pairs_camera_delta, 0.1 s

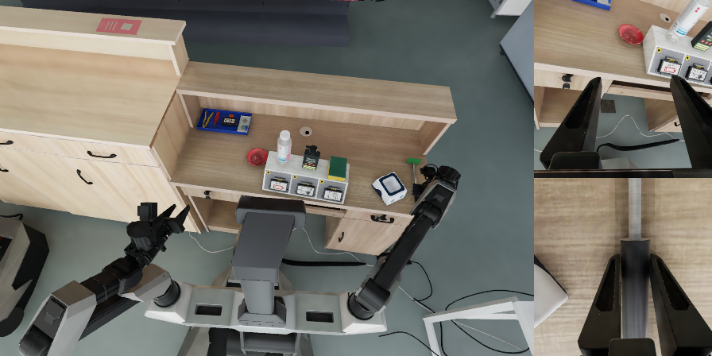R 653 61 1226, 8 8 99, 99 14 -9, 20. L -270 93 878, 31 -64 70, 91 -1 -41, 51. Camera 1104, -1 -51 -86

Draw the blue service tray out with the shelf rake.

R: position x=+0 y=-8 z=-12 rotation rx=+0.1 ry=+0.0 rz=+0.0 grip=-20 | L: position x=+28 y=-19 z=+8 rotation rx=-3.3 ry=+5.3 rz=+0.4 grip=-1
